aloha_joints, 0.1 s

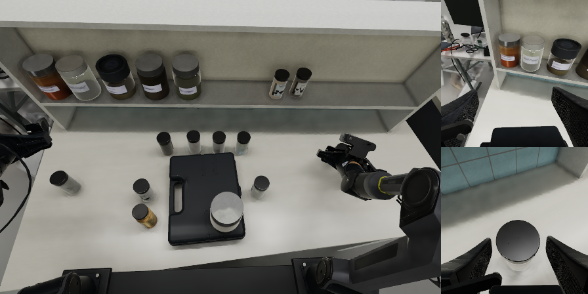R joints -27 102 -29 4 -31 -2, 353 -456 68, 73 -34 -60, -42 -91 0, 69. L joints 15 52 -40 -4 17 4, 298 375 309, 88 22 -41, 25 -97 1, 97. Camera 14 -21 694, 51 -5 -86, -5 -100 3
[0.269, 0.909, -0.701, -0.061, 0.304, 0.069, 0.97, -0.469, 1.782, -0.500, 0.063, -0.547, -0.034, 0.70]

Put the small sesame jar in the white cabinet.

[0.269, 0.909, -0.701, -0.061, 0.304, 0.069, 0.97, -0.469, 1.818, -0.528, 0.055, -0.558, -0.032, 0.70]
